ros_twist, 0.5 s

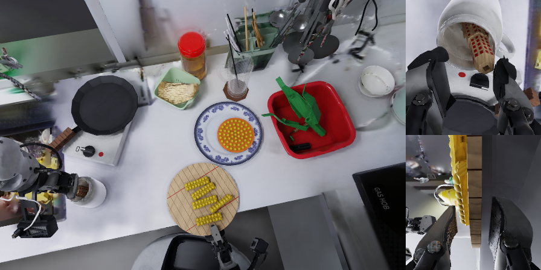R 224 -36 7, 86 51 1, 0 1 -100, 30. L 259 350 155, -4 -12 -99, -19 98 -11, 38. Camera 218 -6 841, 32 5 -95, 16 -99 0

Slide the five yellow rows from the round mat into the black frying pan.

right_twist: {linear: {x: -0.001, y: 0.001, z: 0.001}, angular: {x: 0.00, y: 0.00, z: 0.00}}
right_gripper: {position: 0.030}
left_twist: {linear: {x: 0.029, y: 0.094, z: 0.123}, angular: {x: 0.18, y: -0.59, z: -0.30}}
left_gripper: {position: 0.038}
